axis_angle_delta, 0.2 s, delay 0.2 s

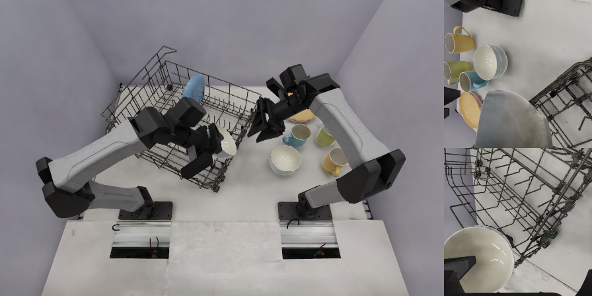R 175 -94 272, -3 72 -70, 3 -70 -72, 44. L 166 39 260, 7 -62 -78, -24 75 -61, 61. Camera -191 10 855, 49 0 -87, 0 -100 0

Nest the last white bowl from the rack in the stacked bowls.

right position: -0.5 1.4 0.0; rotation: 0.97 -0.03 0.25 2.4; gripper: 4.4
left position: 0.6 -0.6 0.5; rotation: -0.03 -0.95 -0.30 4.0; gripper: 4.2
